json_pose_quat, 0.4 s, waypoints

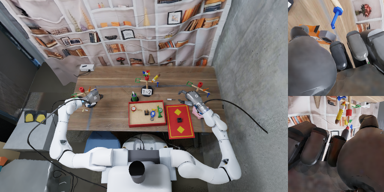R 461 -280 327, 39 65 -65, -86 0 -52, 34, tips -38 -143 234, -37 -185 234, -9 -140 134, 11 -142 126, 27 -153 114. L 554 408 184, 65 27 -71, 46 -89 8, 59, tips -46 136 230, -47 207 230, -13 148 138, 9 151 137, 24 157 120. Camera -110 -33 1416, 47 2 -88, 0 -100 -2
{"right": {"position": [0.461, -0.280, 0.327], "rotation": [0.414, -0.703, 0.575, 0.058], "gripper": 0.034, "thumb": [-0.038, -0.143, 0.234], "index": [-0.037, -0.185, 0.234], "middle": [-0.009, -0.140, 0.134], "ring": [0.011, -0.142, 0.126], "little": [0.027, -0.153, 0.114]}, "left": {"position": [0.554, 0.408, 0.184], "rotation": [0.051, -0.896, -0.233, -0.376], "gripper": 0.059, "thumb": [-0.046, 0.136, 0.230], "index": [-0.047, 0.207, 0.230], "middle": [-0.013, 0.148, 0.138], "ring": [0.009, 0.151, 0.137], "little": [0.024, 0.157, 0.120]}}

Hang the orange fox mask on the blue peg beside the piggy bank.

{"right": {"position": [0.468, -0.178, 0.276], "rotation": [0.460, -0.617, 0.628, 0.116], "gripper": 0.035, "index": [-0.037, -0.184, 0.234]}, "left": {"position": [0.529, 0.300, 0.223], "rotation": [-0.024, -0.894, -0.173, -0.412], "gripper": 0.016}}
